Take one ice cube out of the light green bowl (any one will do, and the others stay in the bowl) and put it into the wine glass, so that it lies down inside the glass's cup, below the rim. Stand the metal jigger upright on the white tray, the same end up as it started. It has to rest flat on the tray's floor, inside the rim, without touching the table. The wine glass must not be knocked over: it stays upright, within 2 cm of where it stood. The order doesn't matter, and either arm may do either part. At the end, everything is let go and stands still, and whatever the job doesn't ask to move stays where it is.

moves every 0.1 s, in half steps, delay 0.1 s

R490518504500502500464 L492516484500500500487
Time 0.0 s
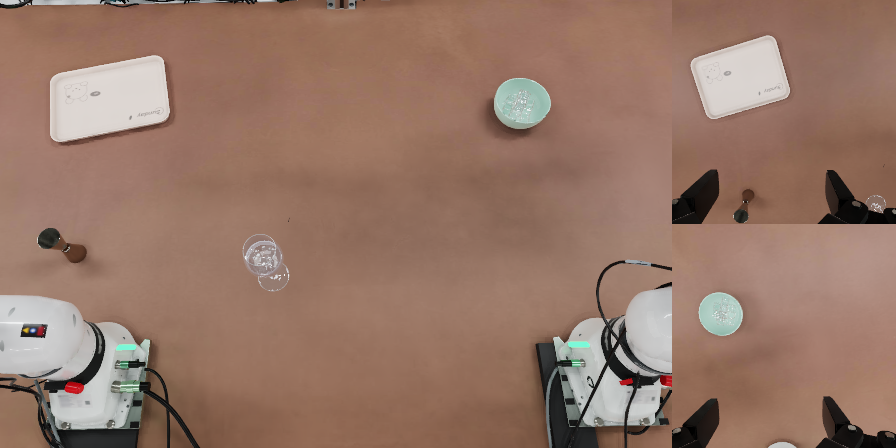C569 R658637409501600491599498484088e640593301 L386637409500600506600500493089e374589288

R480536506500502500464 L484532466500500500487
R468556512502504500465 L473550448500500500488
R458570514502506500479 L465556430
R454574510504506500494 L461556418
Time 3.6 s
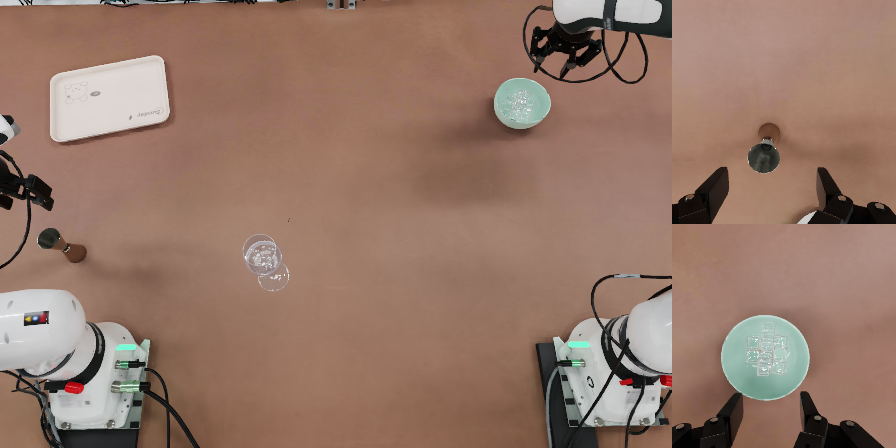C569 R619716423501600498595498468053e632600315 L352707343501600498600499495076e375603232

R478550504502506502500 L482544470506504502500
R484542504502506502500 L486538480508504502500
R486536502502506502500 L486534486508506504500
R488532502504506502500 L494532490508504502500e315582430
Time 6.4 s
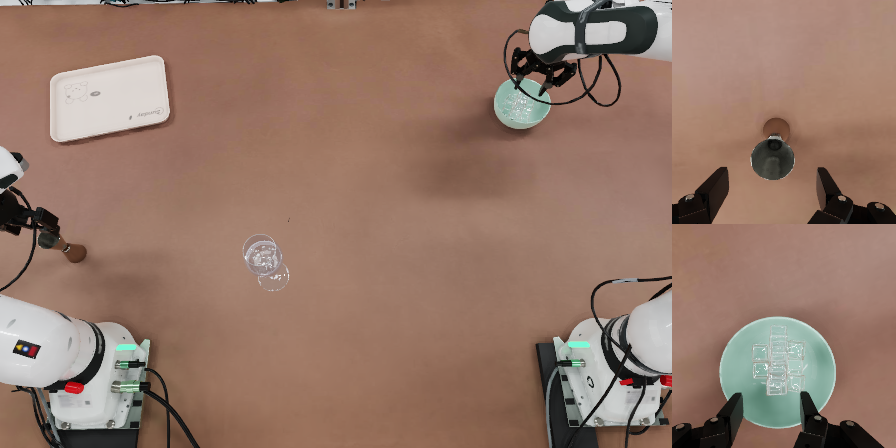C569 R615732424500600499593500463053e630605322 L348722337501600501600500494076e337626220

L504506496
L502504498
hold
hold
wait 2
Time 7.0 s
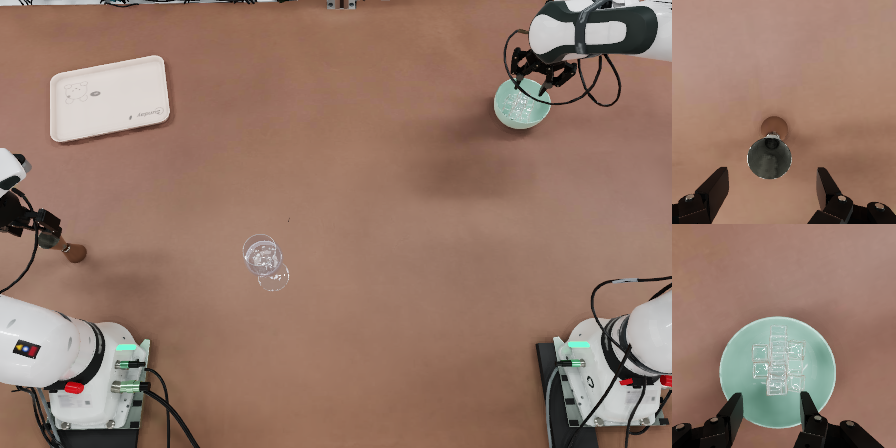C569 R615732424500600499593500463053e630605322 L349722336501600500600499493076e337626220

hold
L496500502
L494498504
L494498504
L492498504
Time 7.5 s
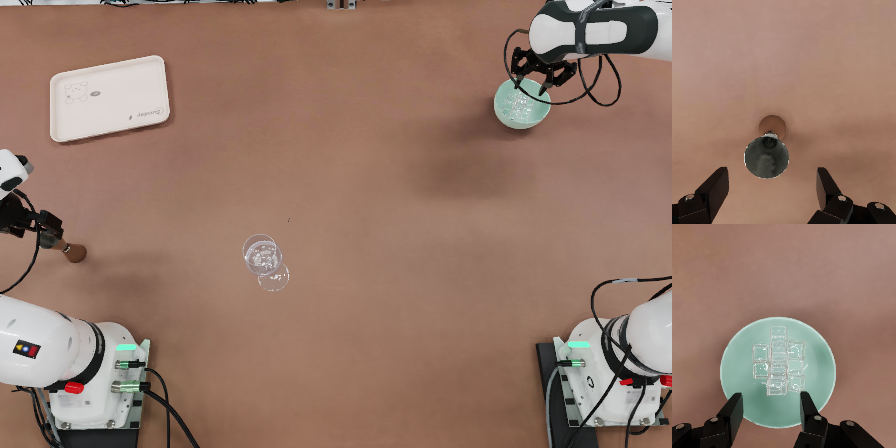C569 R615732424500600499593500463053e630604322 L349723336501600500600499493076e337626220

L492496506
L492496506
R502524498 L488520506
R502546498500500500500 L486542506
R504574498 L488568506e406578515
R504596502502502500500 L498582508502494496500e406574521
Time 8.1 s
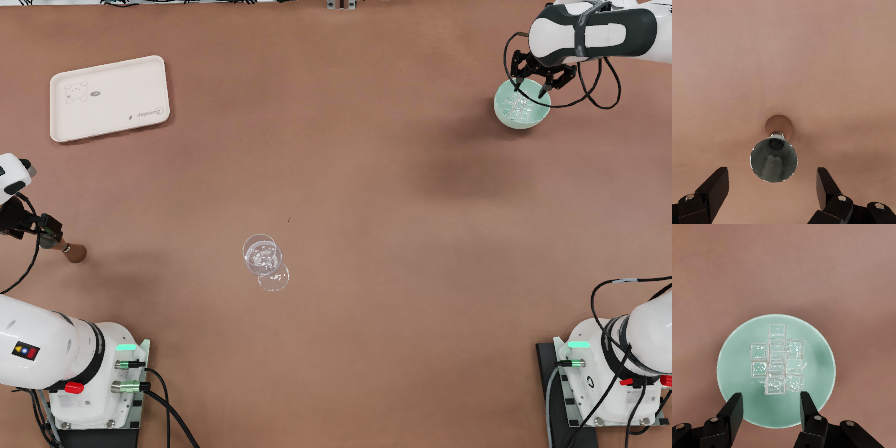C569 R615734423500600499593500463053e630605323 L347727335498600499600502490076e334627222

R502582506 L508556512504494494500
R502558510 L510522516506494492500
R502530512 L502496518508494494500
R502512514 L494486518508492496500
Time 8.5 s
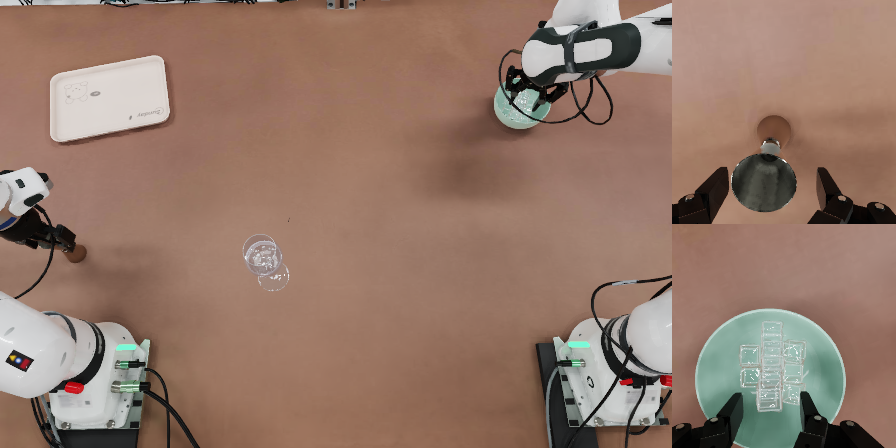C569 R615744422500600500593500463053e630608326 L348738334498600496599501489076e324631226

R502504514 L494484518508490496500
R502504514 L494484518508492496500
R502506512 L496486518508492496500
R502506512 L502488516508494496500
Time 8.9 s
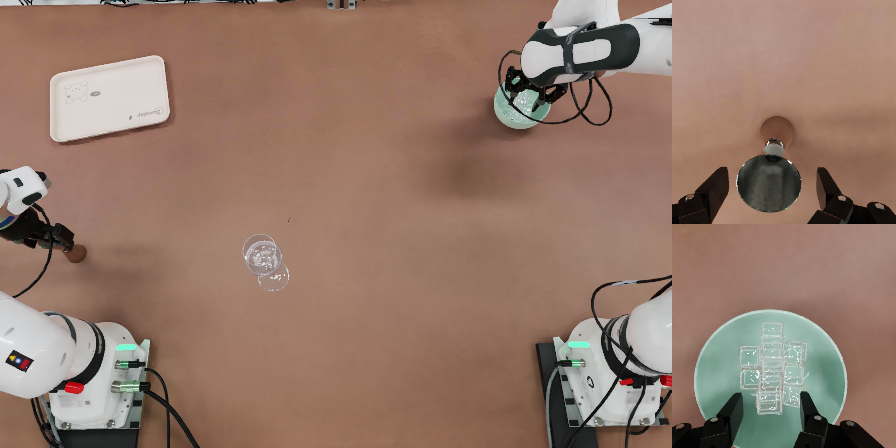C569 R615744422500600500593500463053e630608327 L347737335498600497600502491076e323633226

R500506510 L504492512506496496500
R500508508498502498460 L506494506504498496460
R498506504498500500460 L502498502502500498460
R498504502498500500460 L500500498500500500460
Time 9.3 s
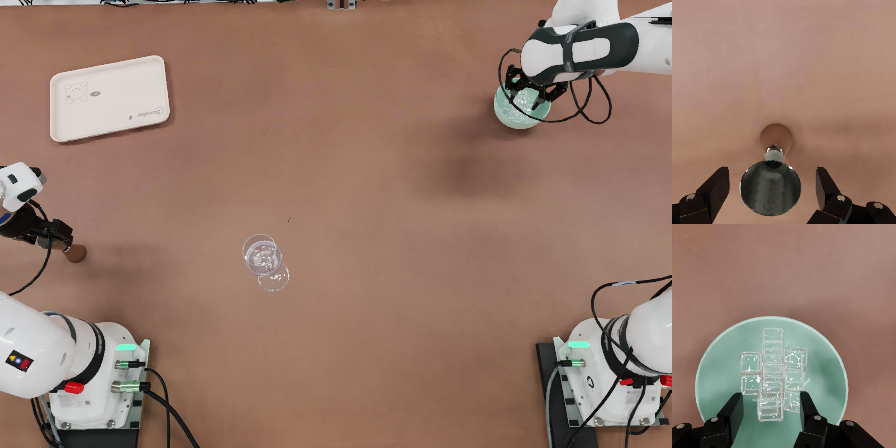C569 R615745423500600500593501462045e630609327 L347736337500600500600500493066e322637224

R500500498498500500462 L498502496500500502460
R500498496498500498477 L498504496498502502460
R500498494498500498477 L498502496498502502460e508484504
R500498494498500498477 L500502496498502502460e508480504
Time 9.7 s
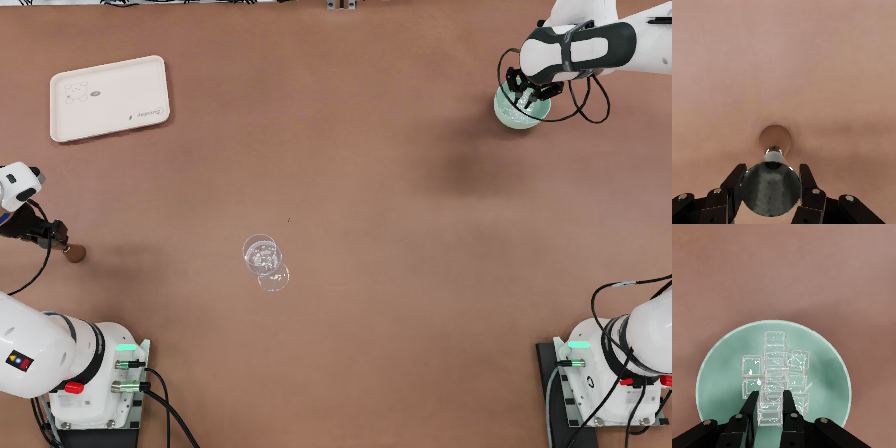C569 R615745424500600500593500462023e630609328 L347736337501600500600499493048e322638223

R500498496 L500504496
R502498496 L500504496
L500502496
L500502496
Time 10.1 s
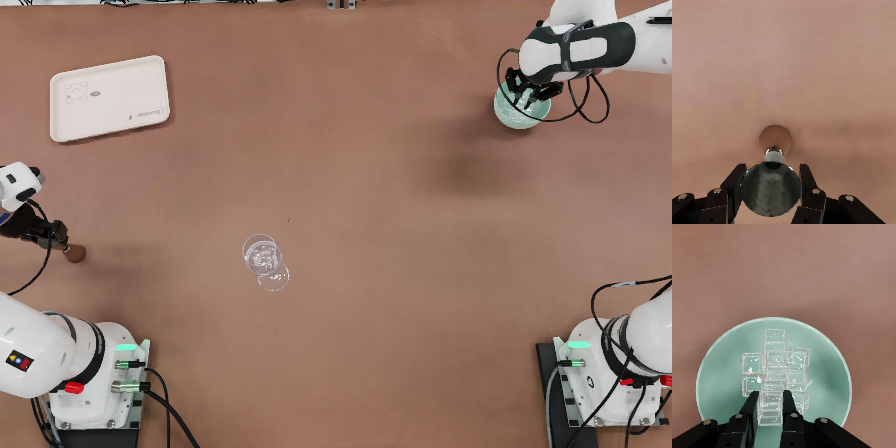C569 R615745424500600500593500462023e629609328 L347735337501600500600499493048e322638223

R502472494 L500490494
R504444488500498500490 L502478490
R490422480502490500490 L504466490e492564476
R476406470502484500490 L510456490e490572474
R462400462502478500490 L518446500504498492490
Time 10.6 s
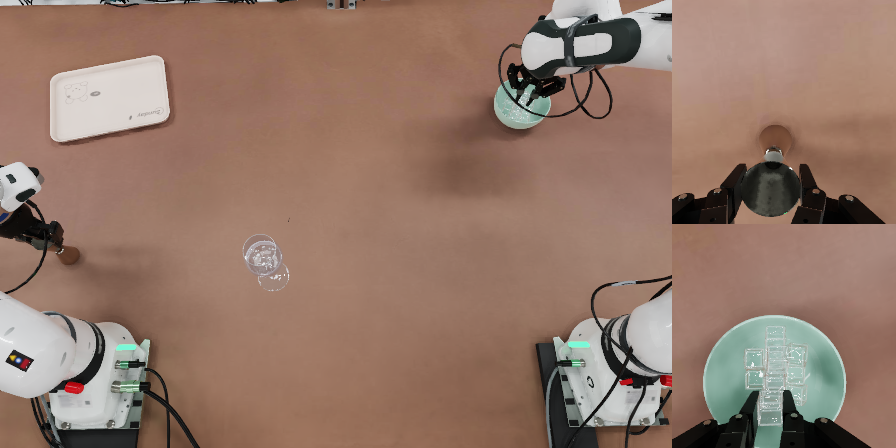C569 R614740423500600499593500463023e629607325 L345734335496600498600504492048e323638223

R470428462502480500490 L522452508506498490490
R461446452502478500490 L518450520506498490490
R455462444502474500490 L516448528504498490490
R443466437500472498490 L512442534504498490490
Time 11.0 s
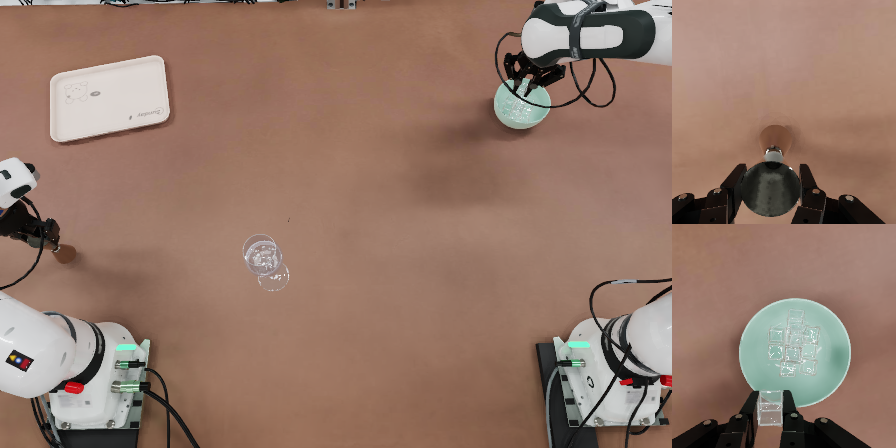C569 R607728420499600499595500470023e629602319 L346729335496600499600504492048e322642221

R453472445500476498490 L512448534502500492490
R451472443502476498490 L512456544502500492490
R451474441504474498490 L515464552502498492490
R443476437504472498490 L515468558500498492490
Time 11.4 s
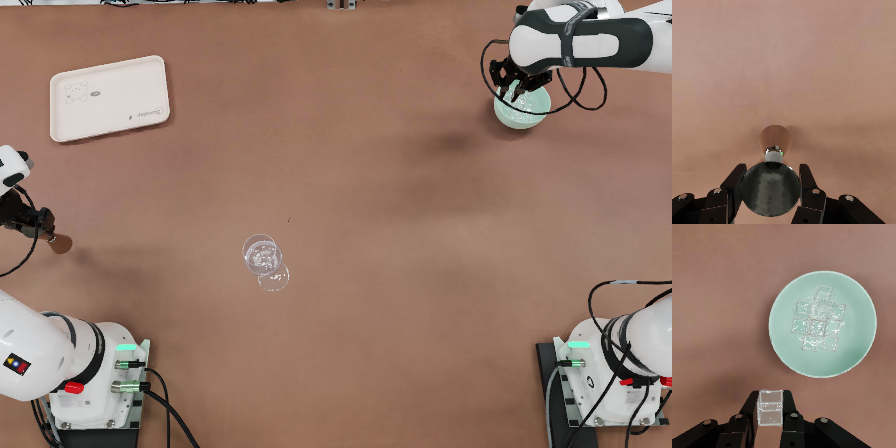C569 R597725414499600498598501479023e627600314 L346723340496600500600504492048e319642224

R457480444504476498490 L513474548498498492490
R455480444504476498490 L511482550496496492490
R453478445504474496490 L507490552494496492490
R445478441504472496490 L505496558494496494490e455470588
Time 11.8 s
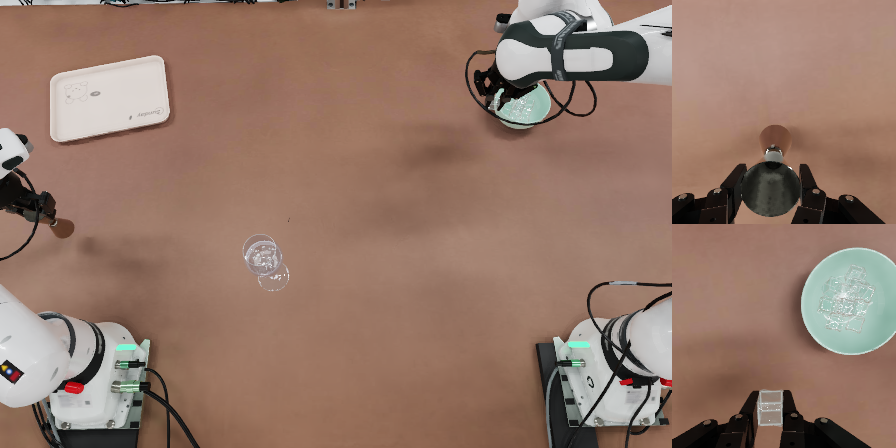C569 R587723406499600498599501488023e626598310 L348720347497600503600503491048e313641231

R457480448504474496490 L505498552494496494490
R457480448504474496490 L505498556494496496490
R457480446504474496490 L503500562496496496490
R449478443504472496490 L501500568
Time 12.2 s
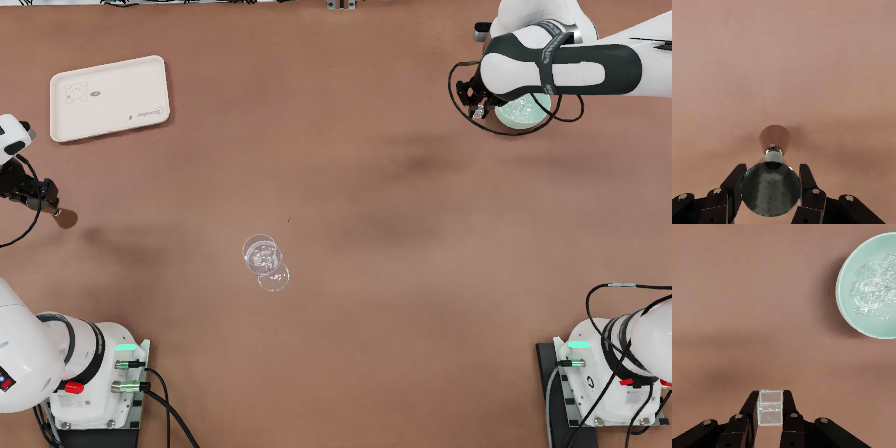C569 R577721400498600498600502497023e624596306 L348720353499600501600501491048e308639240

R461480450504476496490 L499500558
R459480450504474496490 L499500560
R457478448504474496490 L499500564
R449478445506472496490 L499500568
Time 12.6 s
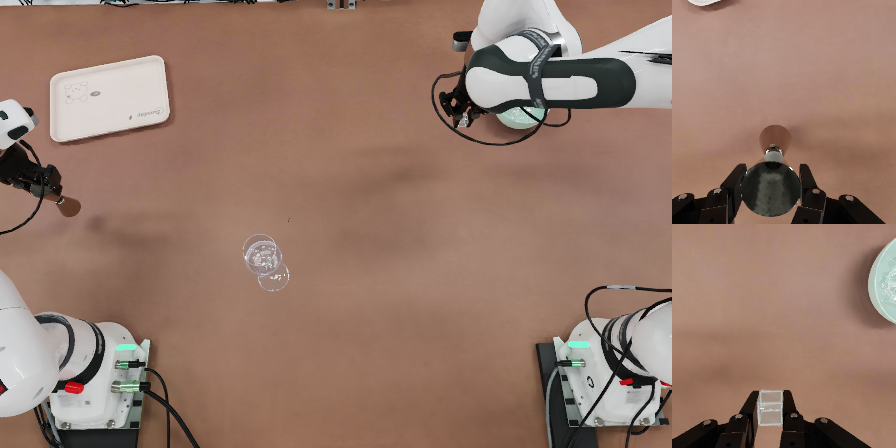C569 R567718393498600498600502506023e623595303 L349720360500600501600500491048e305636249

R462480454506476496490 L497502560
R459480452506474496490 L497502562
R457480452506474496490 L497502564
R449480449506472496490 L497500570
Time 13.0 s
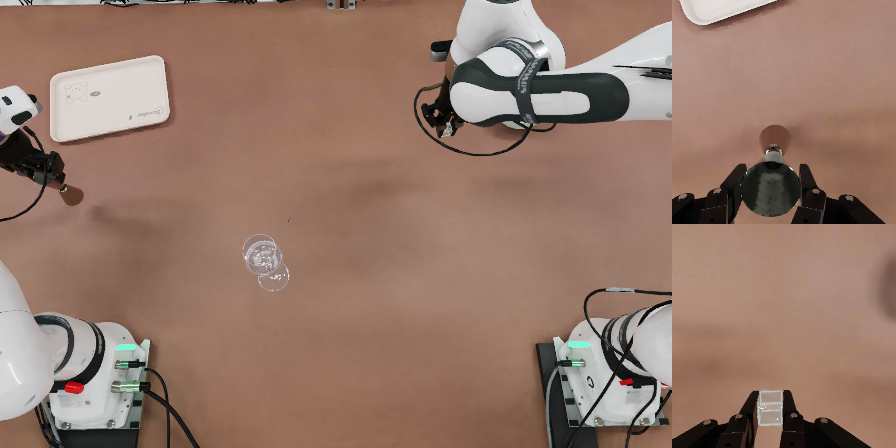C569 R557716386498600498599502516023e621595301 L349720367501600501600500491048e303634257

R462482458506476496490 L497500560
R460480458506474496490 L497500562
R456478460506474496490 L499502566
R446476457506472496490 L497502570e509468578
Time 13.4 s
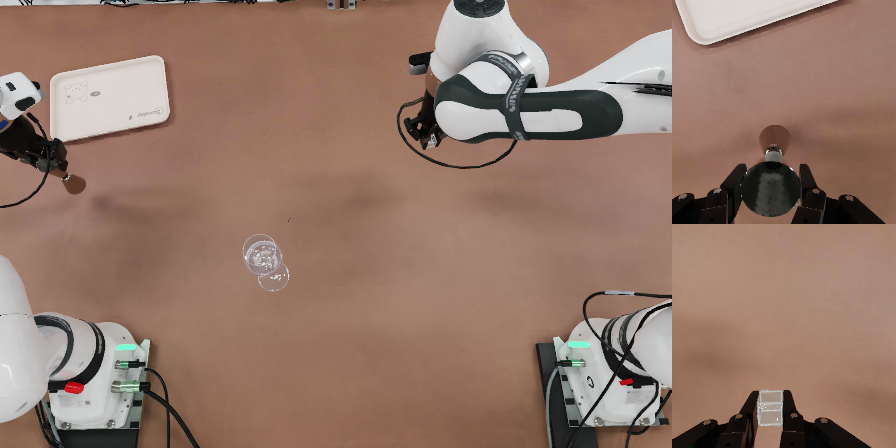C569 R548714378499600498597502525023e620594298 L349720374501600501600499491048e302632265

R456478468506476498490 L497502560e509470568
R452476469504476498490 L497500562
R450476467504474498490 L497500564
R440476463504472496490 L499500568
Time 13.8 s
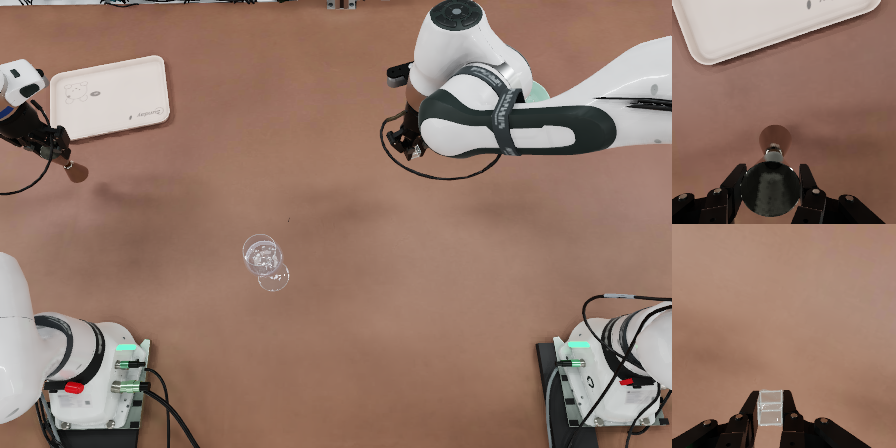C569 R539712371499600498594502534023e618594297 L349720382500600501600500491048e302630273

R450480471506476498490 L501500558
R444482471506474498490 L501500560496494500490
R442486471506474498490 L501498562498494500490
R432486467504472496490 L501498566498494500490
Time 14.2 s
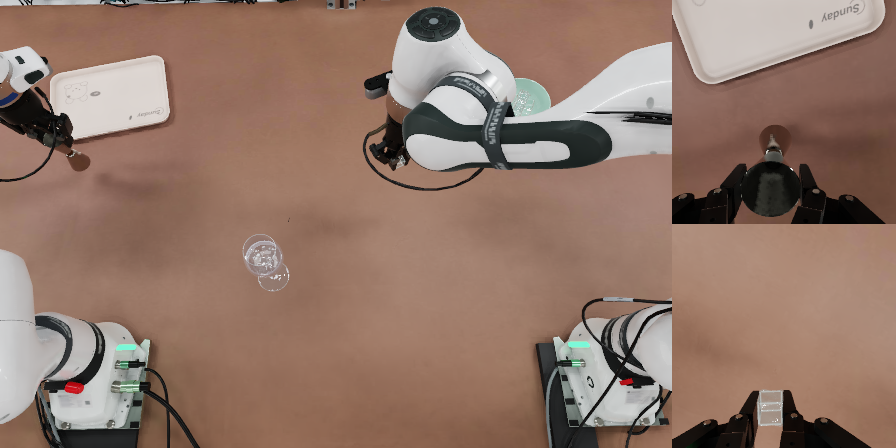C569 R530709364499600498590502543023e617594296 L349720389500600501600500490048e302629280

R442490477504476498490 L501498556498494500490
R438490477504476498490 L501500558496494500490
R434490475504476498490 L501500562496494500490
R426488469504472498490 L501500566496494500490
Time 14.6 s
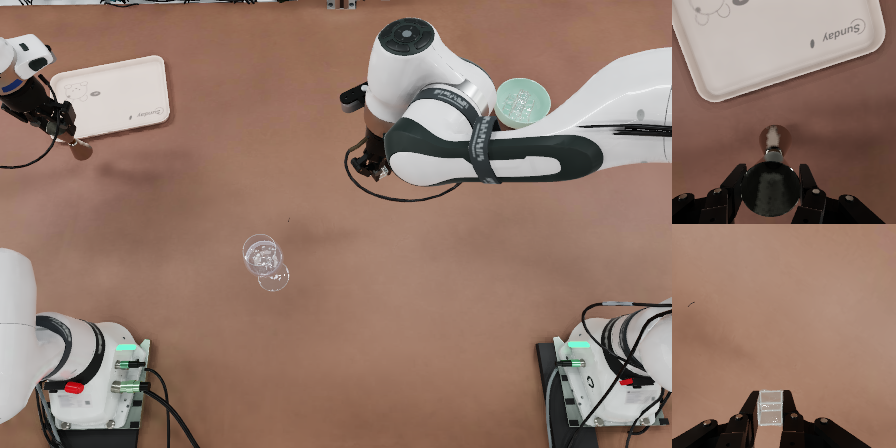C569 R520706357499600499586502551023e614595296 L349720396500600501600501491048e303629287

R438490477502476498490 L501498556
R436490477502476498490 L501498558
R432490477504476498490 L499498558
R424488471504474498490 L499498562
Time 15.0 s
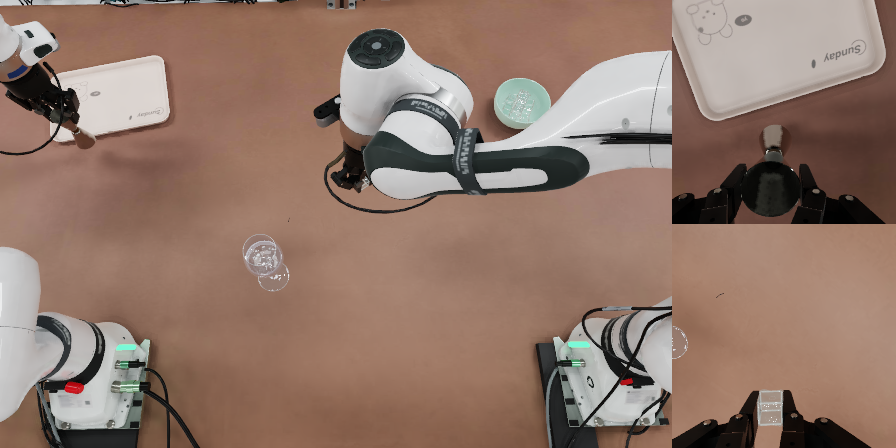C569 R511704350500600498581501559023e611597297 L349720404499600502600501491048e304629295

R434490477504476500490 L499498552
R432490475504476500490 L501498554
R430488475504476500490 L499498556
R422486469504474498490 L499498560
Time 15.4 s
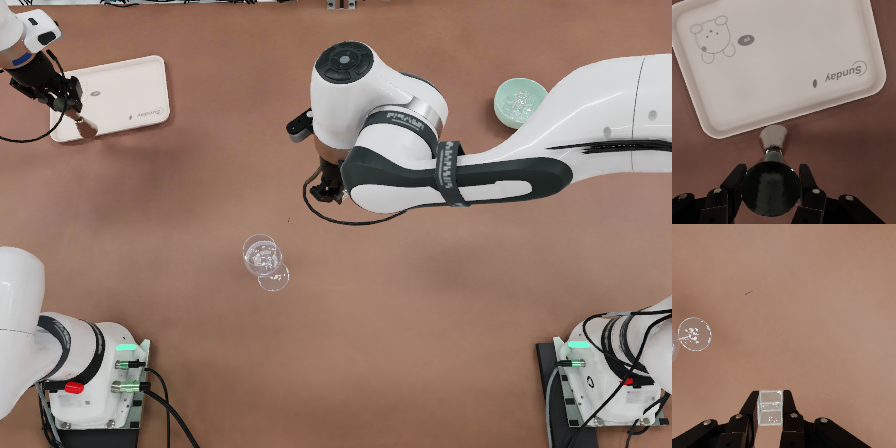C569 R501702344500600498575501567023e607599299 L350720411500600502600501492048e306630301

R434490477502478500490 L497498550e527490552
R428492475502476500490 L499498550494500498490e527494554
R424492475504476500490 L497498552494502500490
R416490469504472500490 L495498560
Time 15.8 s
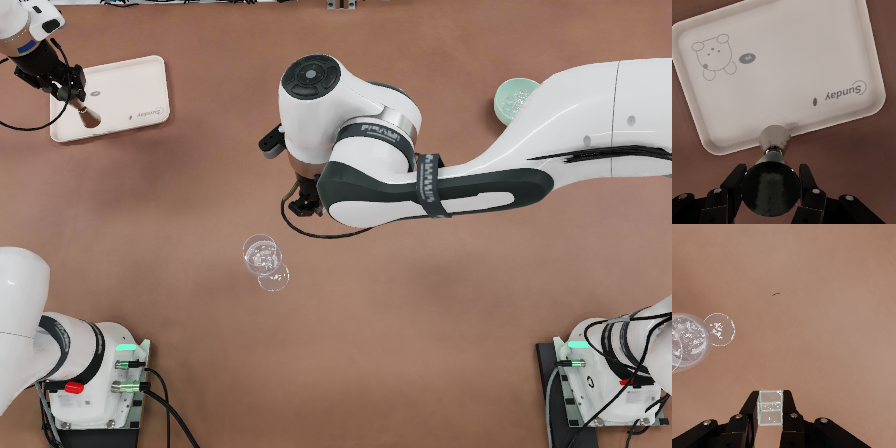C569 R492700337500600498568501573023e602602300 L350721419500600502600500493048e308631308

R430492477502476500490 L497498550
R426498475502476500490 L499502550
R424502477502474500490 L499506550494500498490
R418506473502474502490 L497510554494500498490
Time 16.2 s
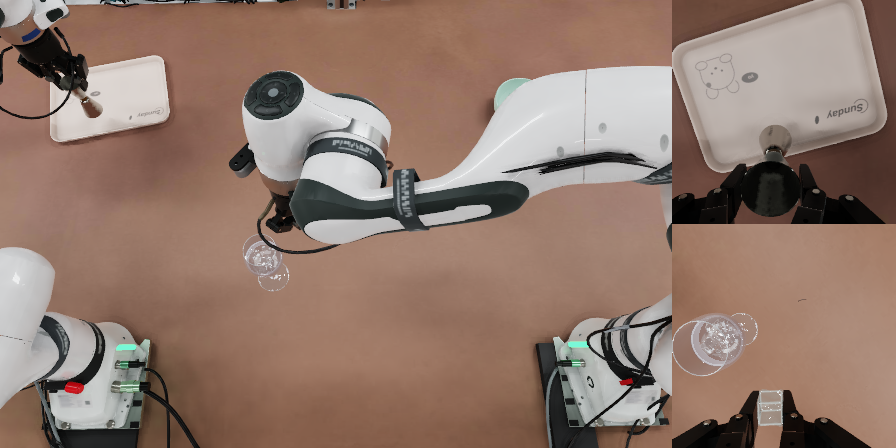C569 R482699330501600499561500579023e595606302 L350721426499600503600501493048e310632314

R426506477502476502490 L498510546494500498490
R432510481502478502490 L500516538494502496490
R442512489502480502490 L502520530494502496490
R448512493502482502490 L502524524494502496490
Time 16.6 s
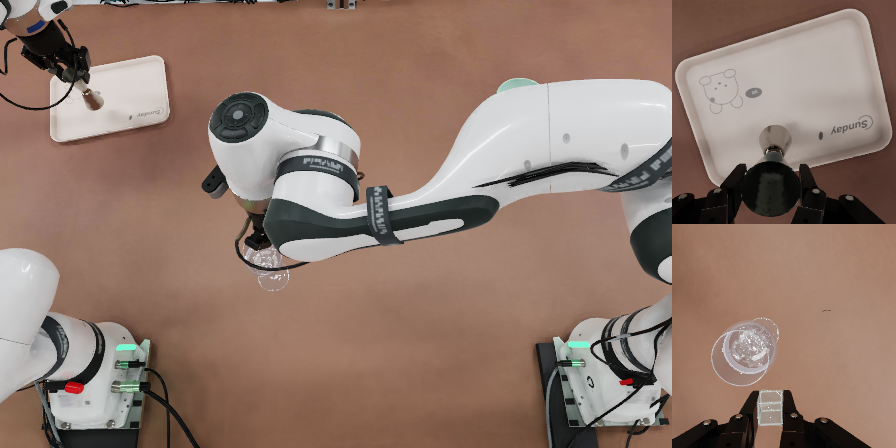C569 R473701324501600499554501584023e589611303 L349722432498600503600502494048e313633319

R454512494502484502490 L504524522494502494490
R460508498504486502490 L506522520494502494490
R466506500504486502490 L506520520496502494490
R470504502504486502490 L508520520496502492490
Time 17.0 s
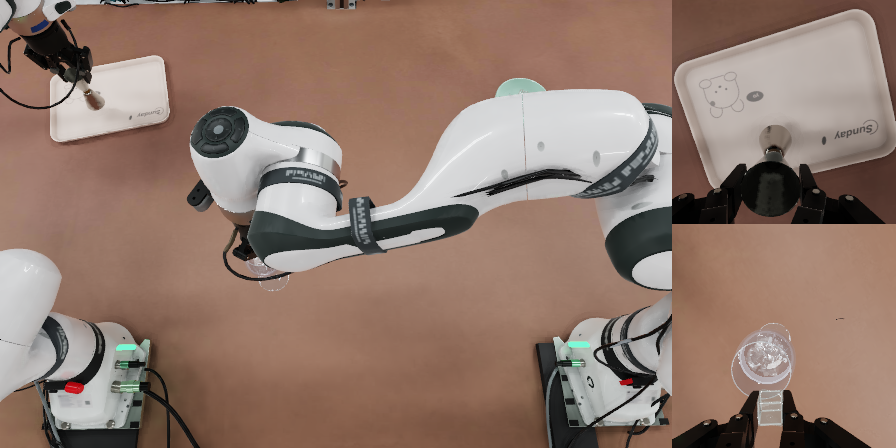C569 R468703321501600498550501587023e584615303 L349724434497600501600503494048e314633321

R472502504502488502490 L508520520496502492490
R472502504502488502490 L508520520496502492490
R472502504502488502490 L508522522496502492490
R476502506504490502490 L510520520498502492490
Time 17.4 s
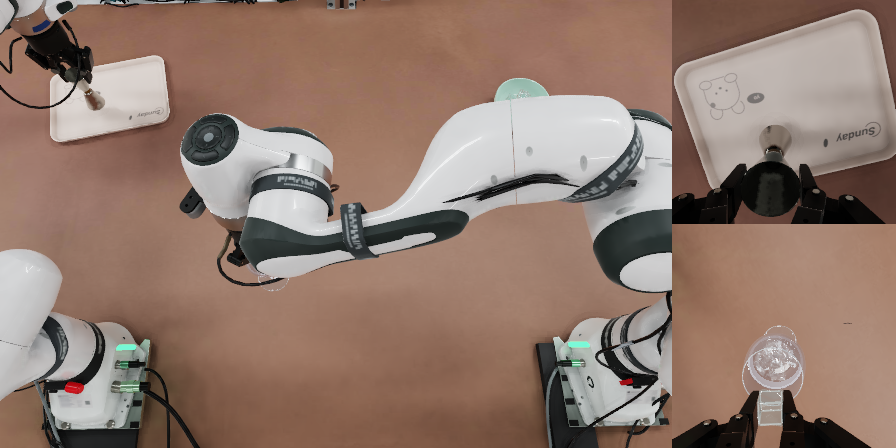C569 R465704320501600498547501588023e582617303 L349725434496600501600504494048e314634322

R480500510504490502490 L510518518498502492490
R486498512504492502490 L510516516498502492490
R488496514504492502490 L508516518498502492490
R490496516504492502490 L508514518498502492490
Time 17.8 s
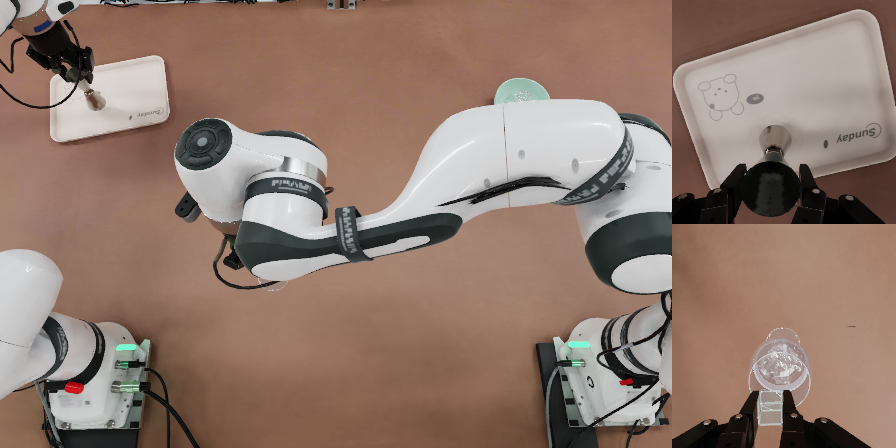C569 R464705319502600498546501589023e580619303 L349726435496600501600504494048e315634323

R490496514504492502490 L508514518498502492490
R492498510502494502490 L508514514498502492490
R494500504 L508512508498502494490
L504506502
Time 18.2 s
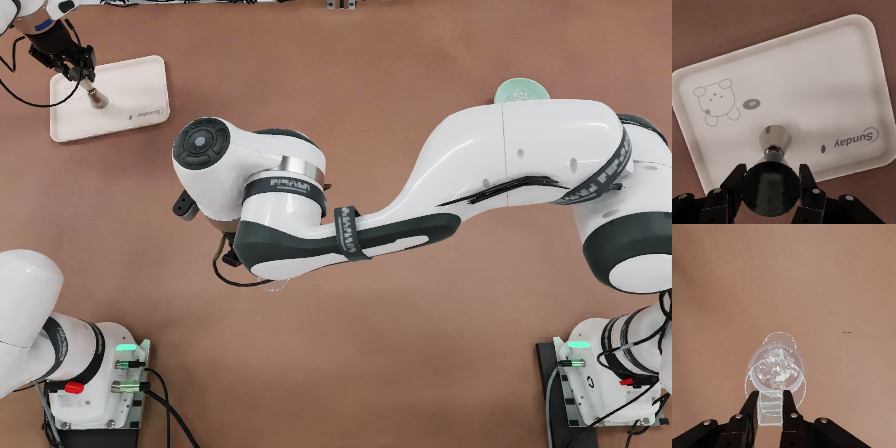C569 R463704320501600500544499590023e580619303 L349728437499600501600501493048e315636324

hold
L498494498
R502498502 L496490498
L498490498
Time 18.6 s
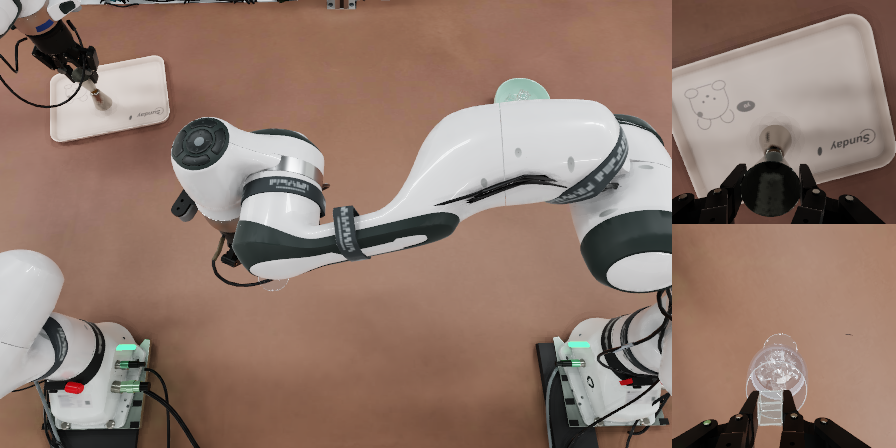C569 R462705321501600500543500590023e580620304 L350729437501600500600499493048e314638325

L498492498
L498494498
L496496496
L496498496
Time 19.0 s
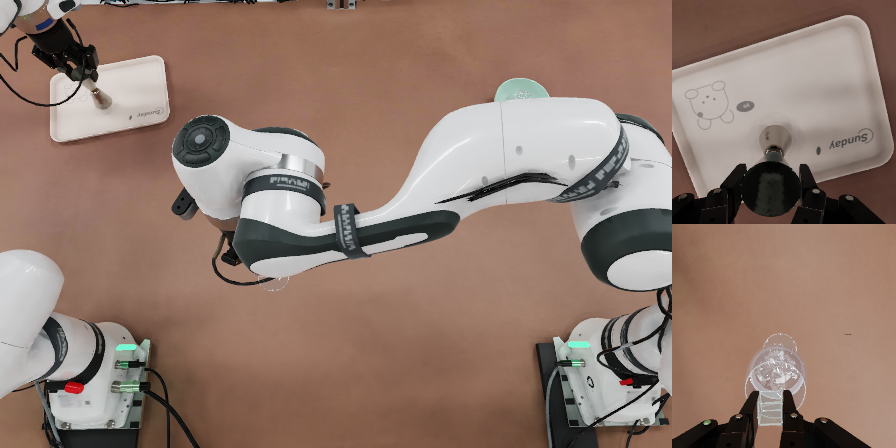C569 R462704321501600500543500590022e580620304 L350728437501600500600499492048e314638325

L494498496
L496498496
L494498496
L496498496
L496498496
L496500496
L496500496
L498502496
L498504496
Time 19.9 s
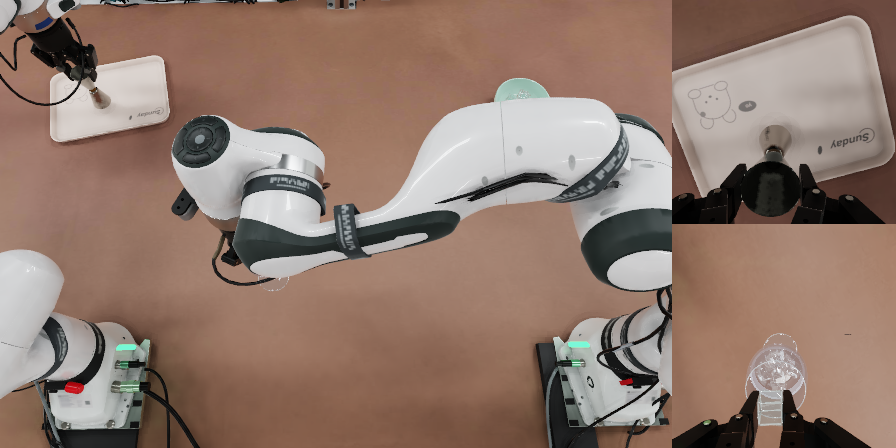C569 R462704321501600500543500590022e580620304 L350727437500600500600500492048e314637325

L498504498
hold
hold
hold
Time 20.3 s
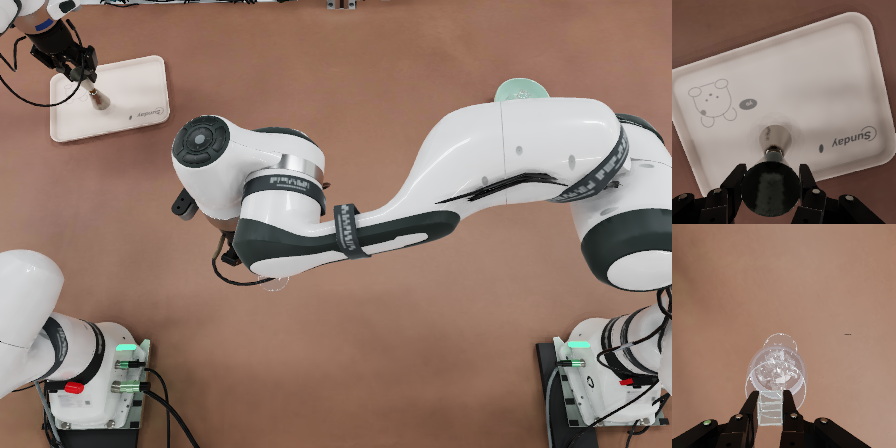C569 R462704321501600500543500590022e580620304 L350728436500600499600500492048e314637325

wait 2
R502520500 L502508502
R502538500 L502518502
R502558502 L502528502
R500570504 L502534504
R496576506 L504538504
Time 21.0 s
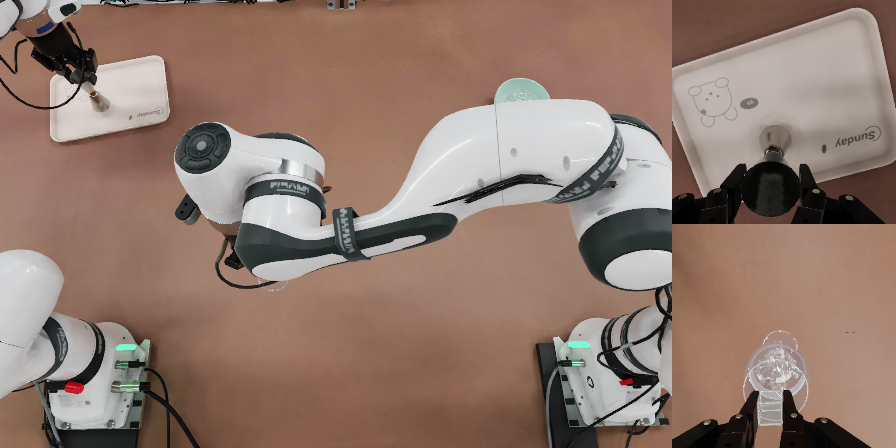C569 R463709320502600499543500590022e579621304 L349730436499600499600501492048e314637325

R496576506 L508538506
R496552506 L510530508
R496530506502504504490 L514520510
R496510506502504504490 L516512512500496496490
